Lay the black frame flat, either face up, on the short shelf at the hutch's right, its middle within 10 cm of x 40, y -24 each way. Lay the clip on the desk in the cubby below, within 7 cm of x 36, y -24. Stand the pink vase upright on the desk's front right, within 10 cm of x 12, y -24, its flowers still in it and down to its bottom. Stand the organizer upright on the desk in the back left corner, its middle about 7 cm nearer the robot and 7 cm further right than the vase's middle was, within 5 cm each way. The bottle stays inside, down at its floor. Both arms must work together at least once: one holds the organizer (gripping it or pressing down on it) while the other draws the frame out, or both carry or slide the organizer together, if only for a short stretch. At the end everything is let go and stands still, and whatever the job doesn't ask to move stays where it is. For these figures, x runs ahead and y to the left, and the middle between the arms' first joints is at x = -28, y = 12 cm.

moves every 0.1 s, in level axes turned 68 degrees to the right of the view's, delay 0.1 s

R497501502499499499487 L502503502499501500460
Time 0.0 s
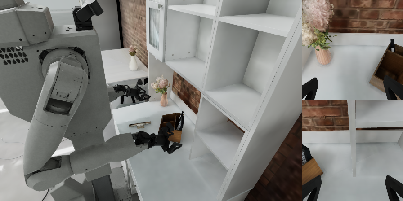C562 R573654322498538593600504501089e569640164 L454651326501537593600498500089e459641167

R492502504497496498487 L503506505499502500460
R486503509493493496493 L508512510497506501469
R479504513491490495500 L512518516496509502490
R475503519489487493500 L515522521495511502500
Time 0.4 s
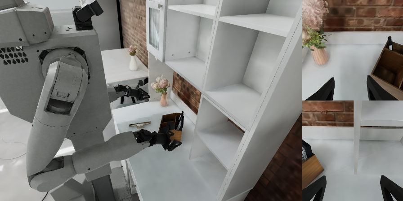C562 R569655325493545589600500507075e573642170 L457655328507540591600499492044e456642171

R474504521488486491500 L516524523494512502500
R473504523487486491500 L517525524494512503500
R473503523488486491500 L516525525495512503500
R474504523490485491500 L515525525495512503500
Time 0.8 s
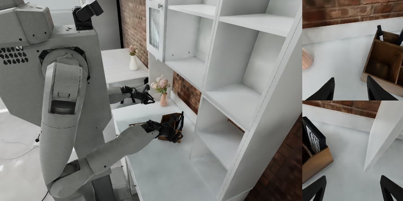C562 R557657333484562577596493527075e583646185 L465664337521547586597501475044e447645181

R486501515493491494500 L507515516496507502500
R489503515491492493500e639457587 L508514516496507502500
R482510514485490491500e660433618 L514520518495510502500
R468514518479483488500e668412655 L518527524494513502500
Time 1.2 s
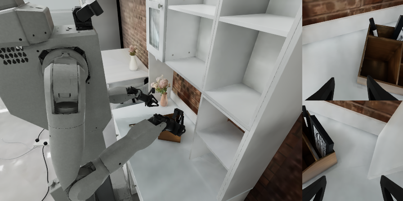C562 R548656338476565572592492537075e595646200 L471672343532553579593501462044e440646192

R478517527476481481500e661391684 L512523527495512503500
R483525530471479476500e645370704 L512521527495512503500
R485535532466477472500e628350719 L510518523496510503500
R486544533461475468500e609328733 L510515519496508502500
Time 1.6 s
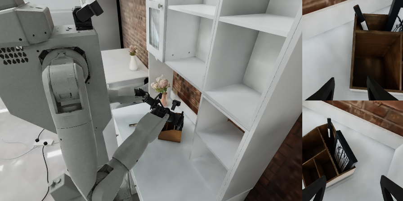C562 R534652343466565568587494549075e609642218 L477681352542560568585501447044e434647206

R494549537458474463500e591310742 L504509513498504501500
R503553541457474460500e575296746 L502506507
R515556544457475457500e563285743 L501504502
R531557543459479456500e559287728 L501503501
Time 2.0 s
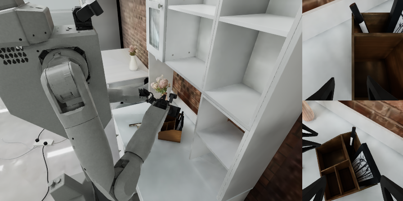C562 R517650344456568559579497562075e614637236 L478683355544561566583501444044e432646212

R547557542462483456500e557289712 L501502500
R562556543464486456500e555293697 L501502500
R576555544467490456500e553298681 L501502500
R587554546469493456500e550304666 L501502500
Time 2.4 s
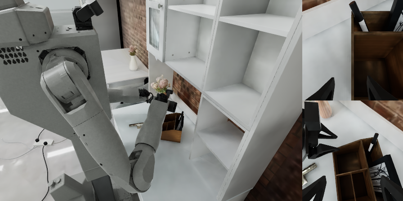C562 R504652343451573548570500572075e616630252 L478684355544561566583501444044e432646212

R596551547472497457500e548312651
R604548548474499458500e546320637
R609544549477502460500e543329623
R612540550479504462500e541338610
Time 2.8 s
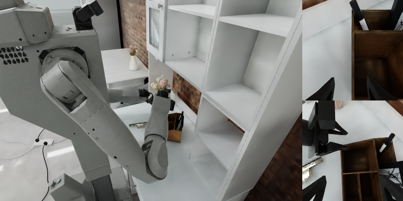C562 R500656342453580538563500578075e618620266 L478684355544561566583501444044e432646212

R614536550482506464500e538349597 Le496499502
R613531550484508466500e535360584 Le496499502
R611526549486509469500e532372573
R606521548488510472500e529384562 L497499502
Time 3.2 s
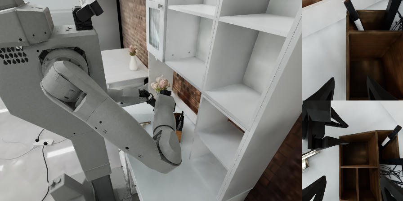C562 R503661343460586531560499580075e621609276 L480685354545561565582500443044e432646212

R500500500500500500500 L500500500
R500500500500500500500
R501506494
R506509494497500498500
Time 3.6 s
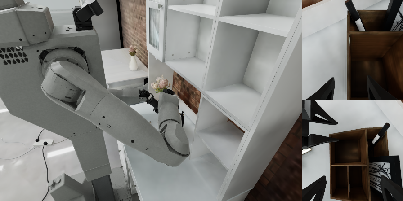C562 R506661346462587532560497580075e623602281 L480684354545561565582500443044e432646212

R504506496
R503505496e500506495
R503506496e500506495
R503507495
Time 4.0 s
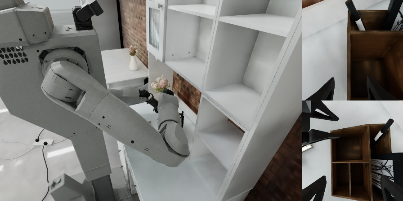C562 R506661346463587531561497579075e623603280 L480684354545561565582500443044e432646212

R502504497
R502502499
hold
hold
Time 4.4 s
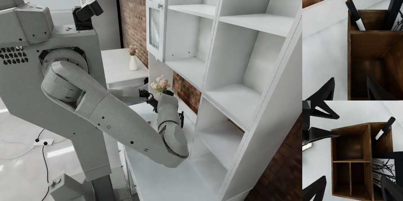C562 R506662345463588530560498580075e623604280 L480684354545561565582500443044e432646212

hold
hold
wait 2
R502501502
R505501504499499499500
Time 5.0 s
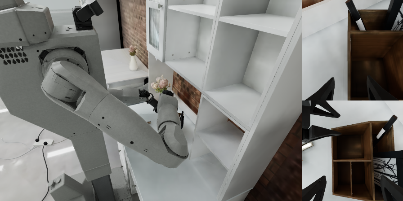C562 R506663344463588530560498580075e623603280 L480684354545561565582500443044e432646212

R511503509499499497500e505478513
R516503513499499496500e507471517
R523501523499499496500
R527498530500500496500
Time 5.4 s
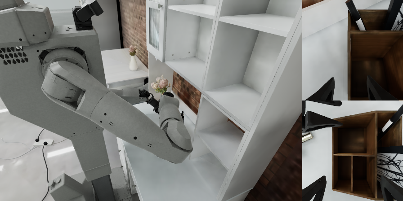C562 R510667344466591523557500582075e623597284 L480684354545561565582500443044e432646212

R528500528501501495500
R515501513e504477512
R511504507499500498500e502477512
R509500509499499499500
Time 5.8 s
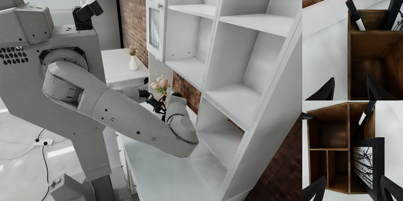C562 R519671350472593521557499582075e625591287 L480684354545561565582500443044e432646212

R509494517501500499500
R509495517
R507500509500499499500
R506502505
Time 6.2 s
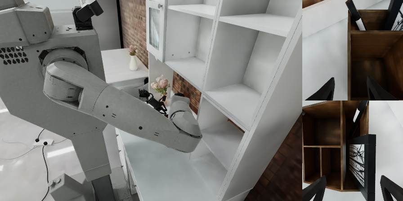C562 R522668355472593522557498582075e625587289 L480684354545561565582500443044e432646212

R506502505500500498500
R506499507
R505498508
R504499505
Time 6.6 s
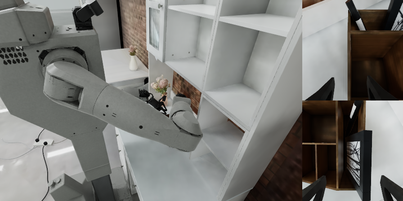C562 R524670357473594522557497582075e625586290 L480684354545561565582500443044e432646212

R501499502
R500499501e499495503
Re499495503
R499497502
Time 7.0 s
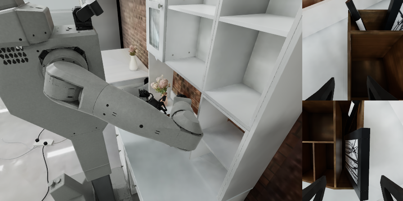C562 R525671356475595521556497583075e626585290 L480684354545561565582500443044e432646212

R499497503
R499498502
hold
hold
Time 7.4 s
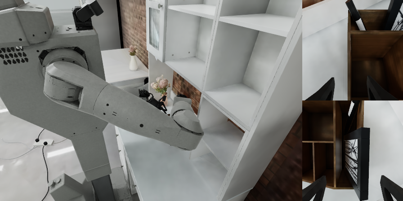C562 R525670357474594521557497582075e626585290 L480684354545561565582500443044e432646212

hold
hold
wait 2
R499503503 L501503502
R499505506 L501507503
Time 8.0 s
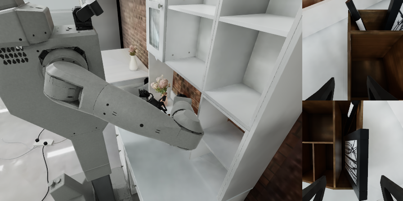C562 R525670358474594522557497582075e625585291 L480684354545561565582501443044e432646213

R497513509 L502515507
R493520508 L505522509
R489522503 L506522510499501500500
R489521499 L507519509
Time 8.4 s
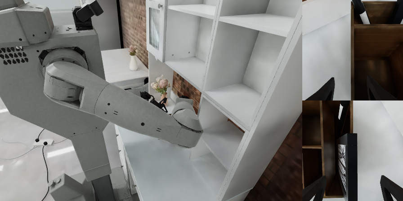C562 R524675363474594523558496581075e622586292 L480692357545562565582500443044e433646215

R494516497e492515497 L504511507
R497510497e496513495 L503505503
R499506496499500500492 L503502500500500500492
R501504497499500499492 L502502500500500500492
